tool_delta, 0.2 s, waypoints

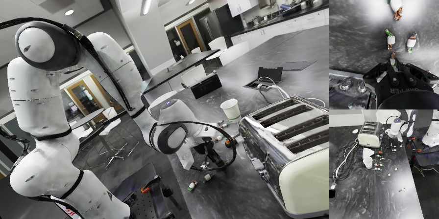R -9 497 521, 17 98 4, -21 0 98, 22. Camera 512, -17 31 93, 88 47 0

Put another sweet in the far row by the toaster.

R499500499500499499478
